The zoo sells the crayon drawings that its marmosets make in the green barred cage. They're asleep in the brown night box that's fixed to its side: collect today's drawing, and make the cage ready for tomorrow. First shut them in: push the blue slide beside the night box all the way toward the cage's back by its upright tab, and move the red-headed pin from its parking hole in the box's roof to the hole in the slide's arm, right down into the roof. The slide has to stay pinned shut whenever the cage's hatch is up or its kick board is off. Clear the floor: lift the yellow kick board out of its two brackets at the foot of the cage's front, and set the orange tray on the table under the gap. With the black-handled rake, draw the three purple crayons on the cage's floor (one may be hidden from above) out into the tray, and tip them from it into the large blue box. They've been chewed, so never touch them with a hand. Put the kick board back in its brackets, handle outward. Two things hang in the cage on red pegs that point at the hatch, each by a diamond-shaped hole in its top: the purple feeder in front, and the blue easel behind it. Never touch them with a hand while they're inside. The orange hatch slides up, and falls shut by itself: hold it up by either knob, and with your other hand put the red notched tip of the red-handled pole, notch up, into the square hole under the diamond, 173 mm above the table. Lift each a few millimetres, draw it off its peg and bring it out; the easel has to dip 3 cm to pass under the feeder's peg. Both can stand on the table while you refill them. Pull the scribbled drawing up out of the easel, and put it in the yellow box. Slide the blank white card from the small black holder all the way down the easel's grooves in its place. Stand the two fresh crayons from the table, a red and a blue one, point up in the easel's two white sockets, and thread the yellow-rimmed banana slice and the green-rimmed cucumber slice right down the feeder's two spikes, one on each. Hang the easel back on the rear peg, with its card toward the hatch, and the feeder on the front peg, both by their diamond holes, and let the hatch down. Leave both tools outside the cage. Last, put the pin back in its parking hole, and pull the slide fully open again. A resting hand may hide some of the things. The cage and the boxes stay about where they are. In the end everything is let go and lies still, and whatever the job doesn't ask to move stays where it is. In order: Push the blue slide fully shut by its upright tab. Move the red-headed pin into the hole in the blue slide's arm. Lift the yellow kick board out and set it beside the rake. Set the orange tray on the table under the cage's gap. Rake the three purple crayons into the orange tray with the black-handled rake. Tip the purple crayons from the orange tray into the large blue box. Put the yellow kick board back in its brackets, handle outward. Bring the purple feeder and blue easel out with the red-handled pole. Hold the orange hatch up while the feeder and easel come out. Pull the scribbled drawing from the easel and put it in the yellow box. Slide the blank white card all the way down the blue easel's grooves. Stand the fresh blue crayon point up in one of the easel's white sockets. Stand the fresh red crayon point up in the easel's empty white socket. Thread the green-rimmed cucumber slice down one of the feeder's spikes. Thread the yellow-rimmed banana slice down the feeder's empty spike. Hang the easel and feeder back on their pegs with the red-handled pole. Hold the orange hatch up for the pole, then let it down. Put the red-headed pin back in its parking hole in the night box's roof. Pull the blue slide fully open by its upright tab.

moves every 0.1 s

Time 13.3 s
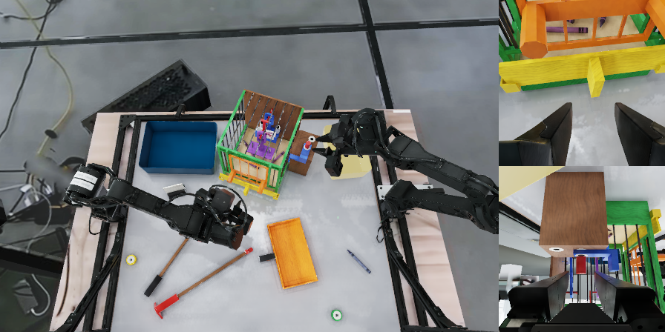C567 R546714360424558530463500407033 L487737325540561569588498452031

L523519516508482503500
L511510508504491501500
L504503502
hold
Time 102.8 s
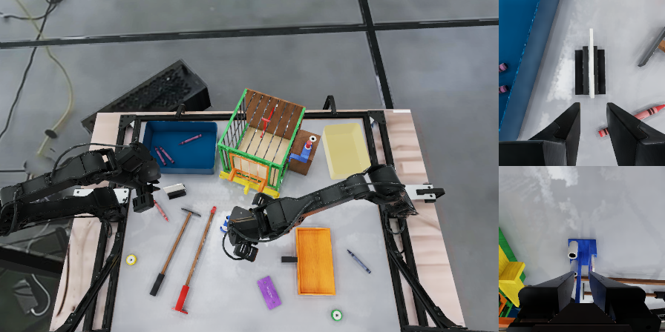C567 R491736302465592517464504407019 L423736334539592510525500403019

hold
hold
hold
R494502493498500501500
R489504487496501501500
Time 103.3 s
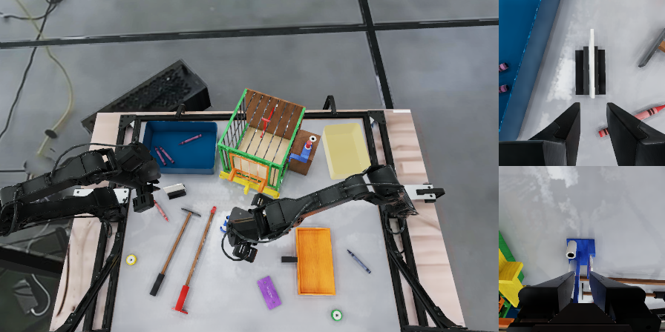C567 R490736300464592516464503407019 L423736334539591510525500403019

R488510491497501501500
R490517499
R492519503
R493517503
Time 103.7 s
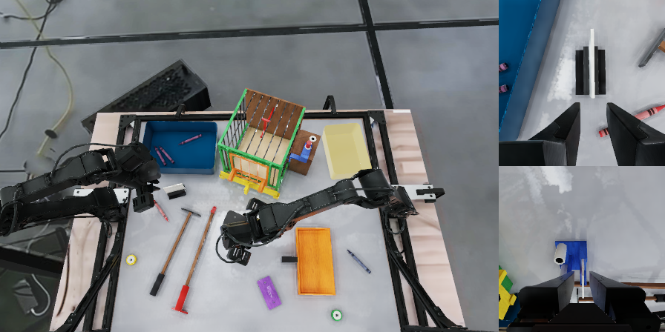C567 R486742299464592515463500407019 L423736334539591510525500403019

R496508501500500500481
R498502500500500501481
R499499500499500501492
hold
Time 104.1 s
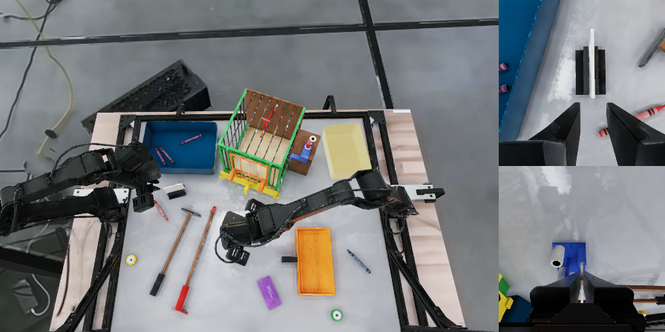C567 R485744300463592514463500407002 L423736334539591510525500403019

hold
hold
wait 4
R500490500
R500481500
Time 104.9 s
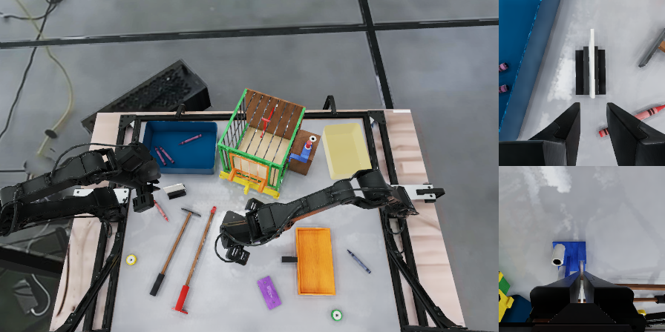C567 R485742300464592514463500407002 L423736334539591510525500403019

R500473501
R501471501
R518473497
R535477492
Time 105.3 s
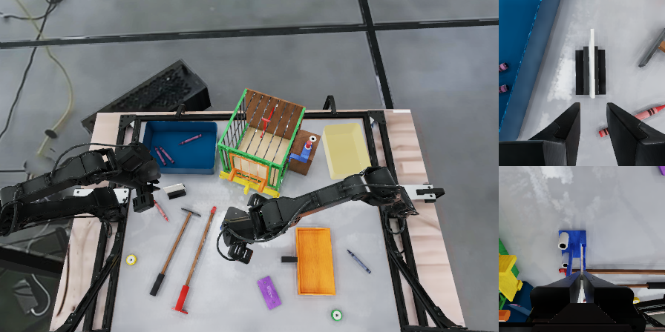C567 R490731299463592514464499407002 L423736334539591510525500403019

R551482491
R558485493
R562488500
R562490508
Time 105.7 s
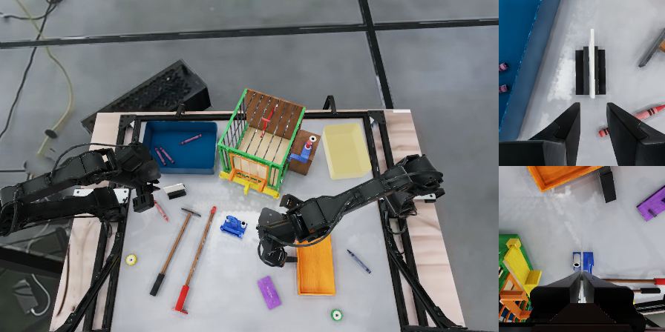C567 R513725297463592514464499407002 L423736334539591510525500403019

R561492520501502499499
R559494526501503499499
R556497533502506497499
R554498537504509496499
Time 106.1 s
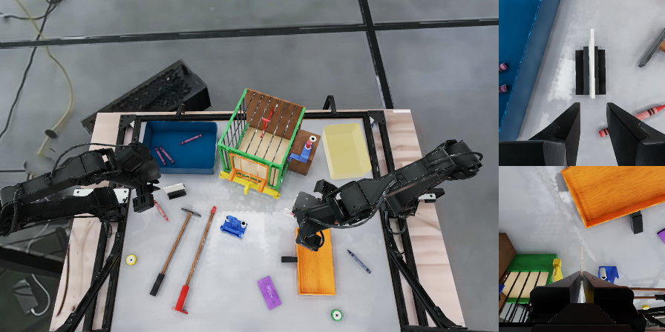C567 R535722308466592518459502409002 L423736334539591510525500403019

R551499542505513496499
R549501544505515495499
R546503547505515495499
R544503549505515495499
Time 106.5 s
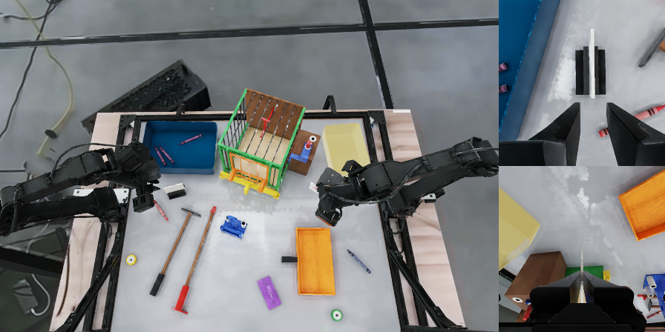C567 R553722324475593528444510418002 L423736334539591510525500403019

R542504551505514496499
R540504553505513496499
R538505554505512496499
R537505554505511495499
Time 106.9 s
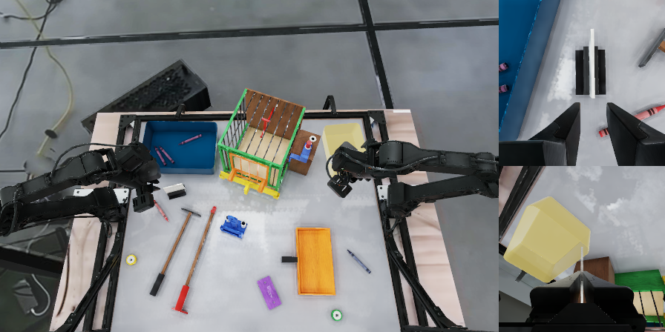C567 R569723345487591538431519431002 L423736334539591510525500403019

R536507553504511496499
R535510552504511496499
R524525536503507497499
R514539520502504498499
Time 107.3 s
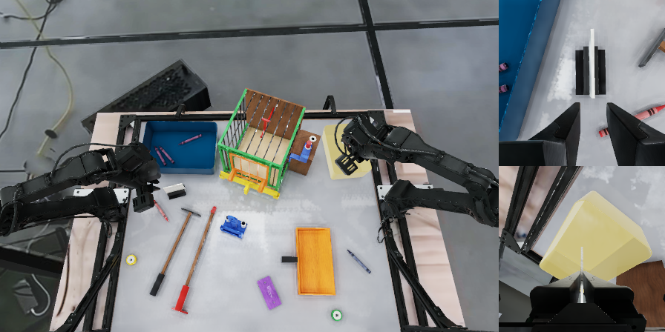C567 R581731364497590544423526442002 L423736334539591510525500403019

R505540507
R502533503
R500520500
R500510500
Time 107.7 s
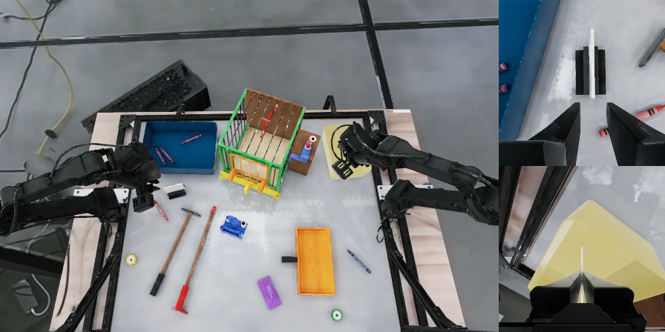C567 R582742365497590544423526442002 L423736334539591510525500403019

R500503500
R501503500
R501502500
hold
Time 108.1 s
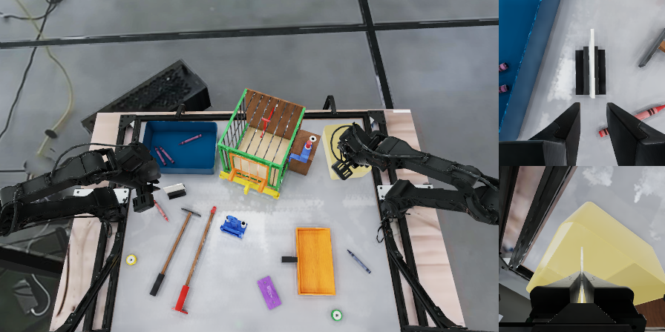C567 R582743365497590544423526442002 L423736334539591510525500403019

hold
hold
R500500500500500500529 L503506500
R500500500500500500529 L506513501
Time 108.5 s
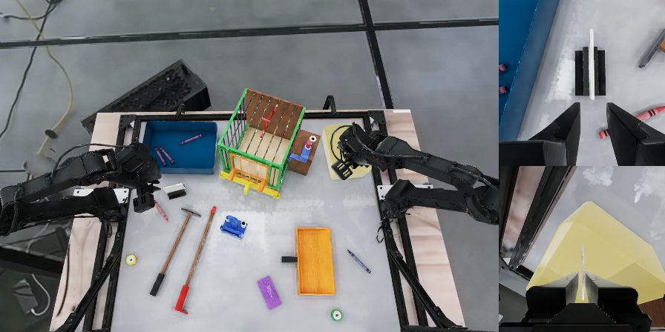C567 R582743365497590544423526442017 L423737334539591510524501403019

R501493500499500500522 L508516501501501499500
R500484500 L508515502
R500474499 L507514502
R500467500 L506513502
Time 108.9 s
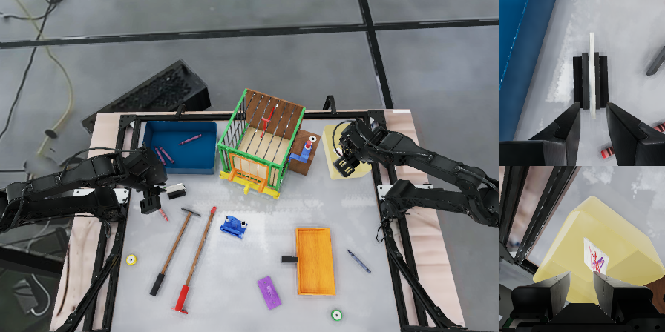C567 R582736365497590544423526442030 L426743335540591511524501403019

R501470500 L503508501500499500481
R501477500 L501503500500499500481
R500489500 L500500500500500500492
R500496500
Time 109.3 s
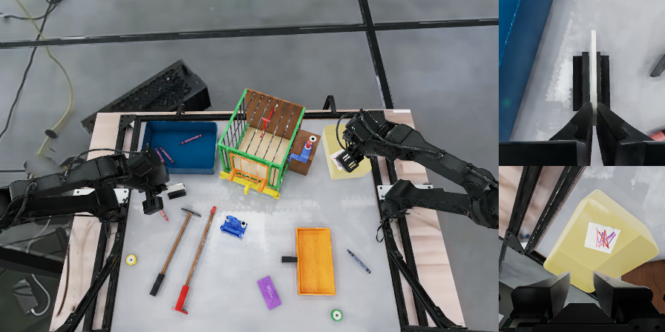C567 R582728366497590544422526442030 L427745335539591511525501403002

hold
hold
hold
R503499486497500499500 L500489500
R506497473493500498500 L500477500
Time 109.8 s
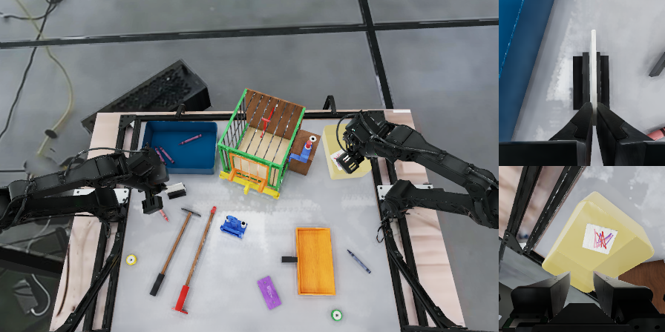C567 R582728364497590543423525442030 L426744335539591511525501403002

R506497452487500497500 L512471486500504499498
R505497439484500496500 L523471471500509499498
R496499431485500496500 L534476460499513499498
R489501431487500497500 L539481457499515500498
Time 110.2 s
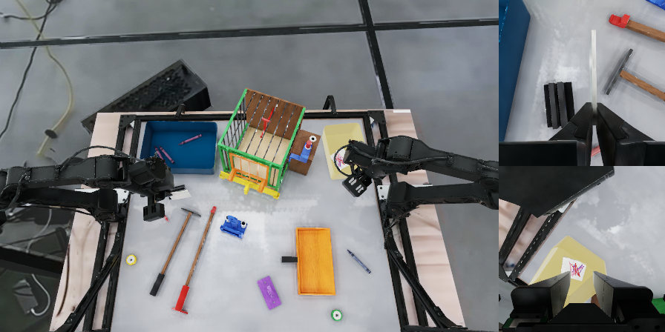C567 R584727342502597525425518437030 L434732326542591507515501401002

R484505432488500498500 L545486458500517500498
R484508432488500497500 L550488461500518499498
R484512432488500497500 L554492466500519499498
R484514433487500497500 L556495469501520499498
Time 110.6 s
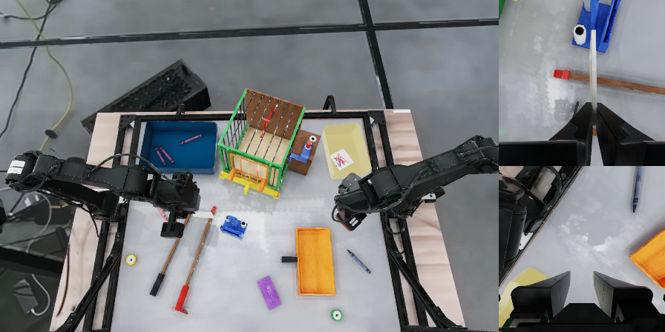C567 R577730312506599508425510435030 L457729310541591495486501401002

R493527440485500496500 L556500476501521499498
R501538447483500496500 L555503482500521499498
R507538464486500496500 L537510490500515499498
R508531476490500497500 L519515495500508499498
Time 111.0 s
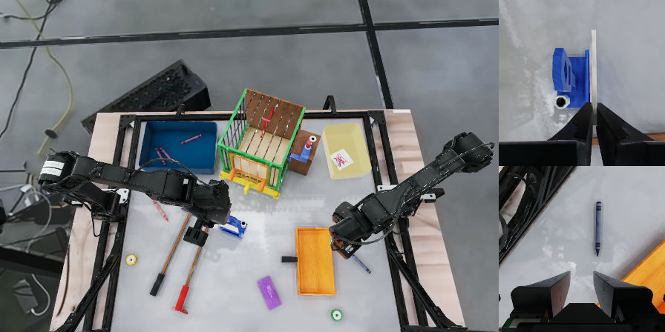C567 R577744294511599488425500434030 L474732304539591485462501407002

R506517490496500498500 L506511498
R503506497 L501504499
hold
hold
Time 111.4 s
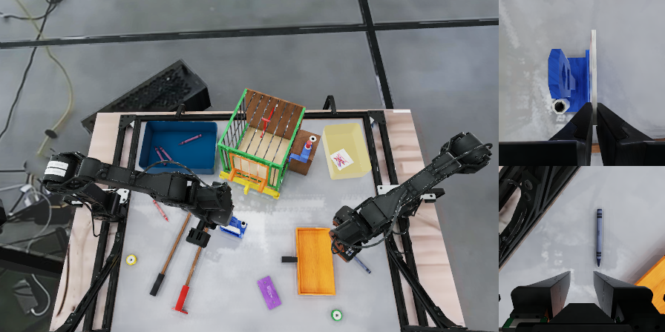C567 R578747292513598486425500434030 L475734303538591485462501408002

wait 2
L502500500
L503501500500499500498
L502503500
L500505500
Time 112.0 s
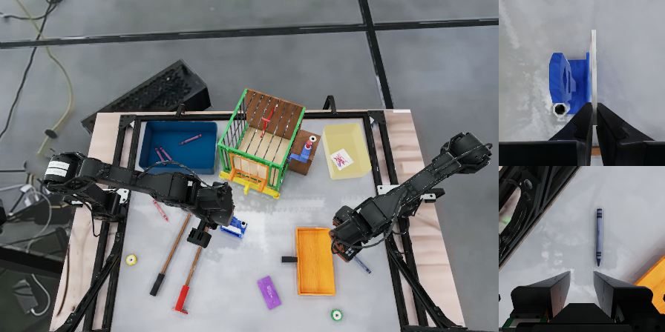C567 R578747292513598486425500434030 L475735303539591485462501408002

L500506500
L500505500
L500505500
L500506500
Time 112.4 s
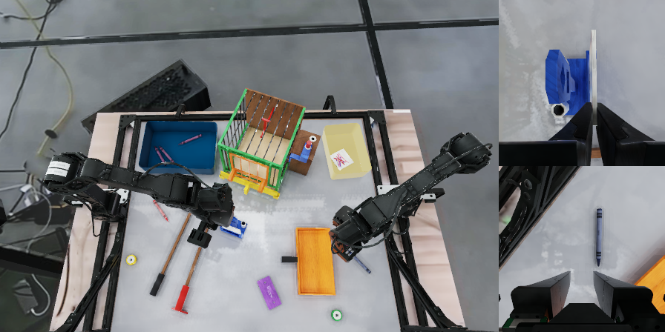C567 R578747292513598486425500434030 L475737303539591485462501408002

L500506500
L500504500
L499505500
L499506500
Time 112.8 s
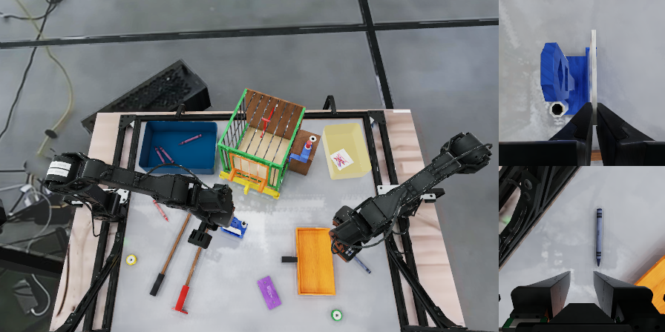C567 R578747292513598486425500434030 L475738303539591485462501408002

L500506500
L500504500
L500504500
L499505500
